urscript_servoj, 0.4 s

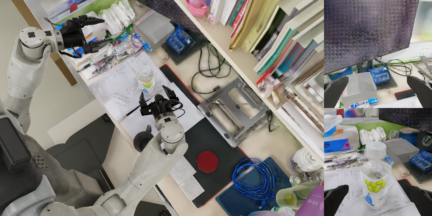R joints -67 -84 77 -86 -14 26 68, 484 50 152, 26 87 -42, 96 -29 0, 82. L joints 94 -80 -123 -128 0 49 -47, 455 309 276, 93 -24 -26, -25 -97 1, 82. Camera 253 -320 1263, 19 25 -95, 80 -59 0
servoj([-1.1762, -1.4620, 1.3396, -1.5090, -0.2405, 0.4547, 1.1912]) # right
rq_move(0) # right
servoj([1.6482, -1.4010, -2.1417, -2.2258, -0.0008, 0.8532, -0.8204]) # left
rq_move(0) # left

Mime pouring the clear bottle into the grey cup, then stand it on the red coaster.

servoj([-1.1644, -1.4824, 1.3262, -1.4784, -0.2502, 0.4442, 1.1760]) # right
